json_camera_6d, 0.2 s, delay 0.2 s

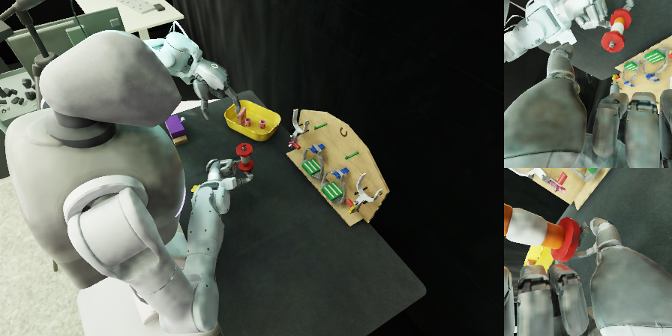R -24 1 1066, 85 -36 38, 51 72 -47, 64, tips -57 -60 202, -56 -139 201, -27 -79 96, -7 -82 91, 12 -87 82. L -100 -180 930, 12 82 55, 97 -21 10, 82, tips -63 48 196, -63 146 197, -26 79 97, -7 82 92, 11 86 82. Camera 926, 0 -63 -78
{"right": {"position": [-0.024, 0.001, 1.066], "rotation": [0.103, -0.597, -0.795, 0.512, 0.717, -0.472], "gripper": 0.064, "thumb": [-0.057, -0.060, 0.202], "index": [-0.056, -0.139, 0.201], "middle": [-0.027, -0.079, 0.096], "ring": [-0.007, -0.082, 0.091], "little": [0.012, -0.087, 0.082]}, "left": {"position": [-0.100, -0.180, 0.930], "rotation": [-0.202, -0.524, 0.827, 0.972, -0.214, 0.102], "gripper": 0.082, "thumb": [-0.063, 0.048, 0.196], "index": [-0.063, 0.146, 0.197], "middle": [-0.026, 0.079, 0.097], "ring": [-0.007, 0.082, 0.092], "little": [0.011, 0.086, 0.082]}}

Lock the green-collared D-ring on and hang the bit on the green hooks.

{"right": {"position": [-0.024, 0.001, 1.066], "rotation": [0.103, -0.596, -0.796, 0.511, 0.718, -0.472], "gripper": 0.021, "thumb": [-0.058, -0.059, 0.202], "index": [-0.056, -0.138, 0.201], "middle": [-0.027, -0.079, 0.096], "ring": [-0.007, -0.082, 0.091], "little": [0.012, -0.087, 0.082]}, "left": {"position": [-0.092, -0.168, 0.952], "rotation": [-0.235, -0.447, 0.863, 0.961, -0.238, 0.139], "gripper": 0.085, "thumb": [-0.063, 0.049, 0.196], "index": [-0.063, 0.146, 0.197], "middle": [-0.026, 0.079, 0.097], "ring": [-0.007, 0.082, 0.092], "little": [0.011, 0.086, 0.082]}}
